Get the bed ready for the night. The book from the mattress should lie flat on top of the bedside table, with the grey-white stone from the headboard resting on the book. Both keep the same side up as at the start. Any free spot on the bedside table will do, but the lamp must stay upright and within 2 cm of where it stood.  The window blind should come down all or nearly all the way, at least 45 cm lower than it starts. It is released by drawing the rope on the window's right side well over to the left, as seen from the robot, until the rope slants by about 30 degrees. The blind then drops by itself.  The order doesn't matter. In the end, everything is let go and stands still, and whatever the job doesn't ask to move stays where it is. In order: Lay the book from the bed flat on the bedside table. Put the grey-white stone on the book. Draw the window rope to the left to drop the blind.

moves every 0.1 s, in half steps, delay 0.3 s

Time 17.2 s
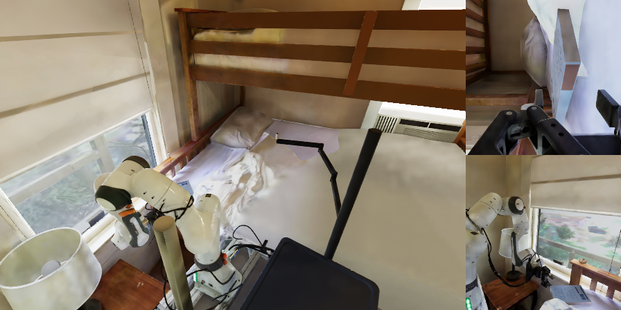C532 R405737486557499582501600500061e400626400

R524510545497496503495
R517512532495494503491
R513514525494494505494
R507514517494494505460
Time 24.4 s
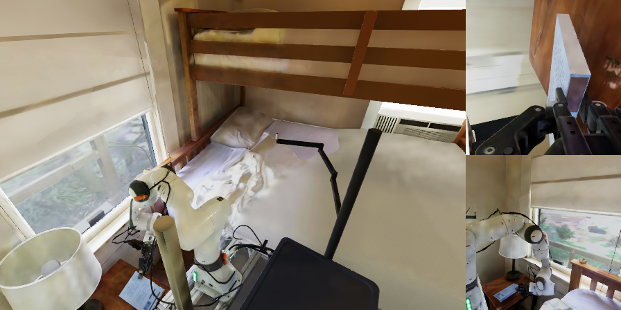C532 R372797403494535407503594535018e407660439

R497492497
R498492499
R498492499
R499492498
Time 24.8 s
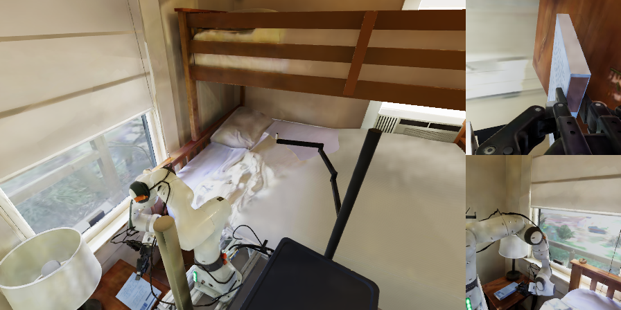C532 R370797402492533406502594533018e407661439

R499492498
R499492498
R499492498
R499490498
R499490498
R499492498
R499494498
R501494498
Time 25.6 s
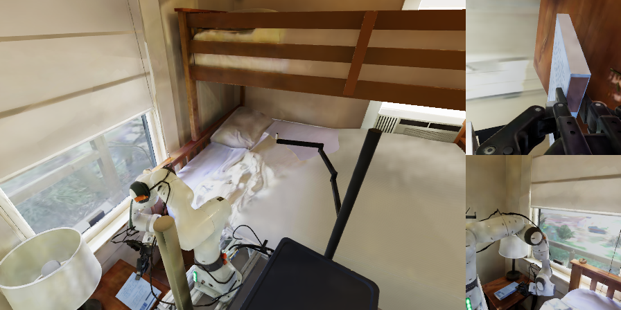C532 R370797402492532406502595532018e407661439

R501496498
hold
hold
hold
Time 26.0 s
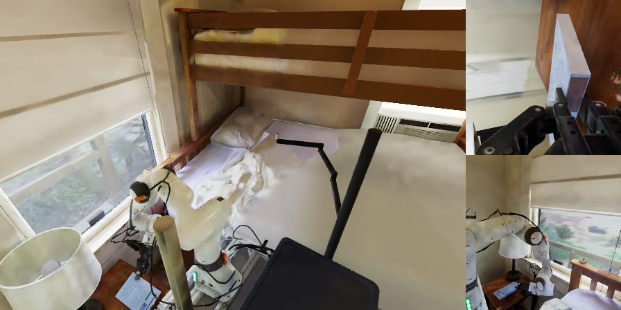C532 R370796401492532405503595531018e407661439

R500502500509500499519
R499506502520500498519
R501510502528500496538
R504512499537498497529
R509510499541496496539
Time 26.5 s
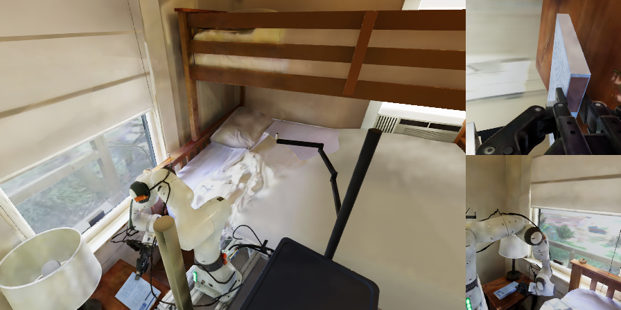C532 R370796401491532406503595532022e407661439

R511508497543496496529
R515506505545496497534
R519506514545496497524
R522504530543494496515
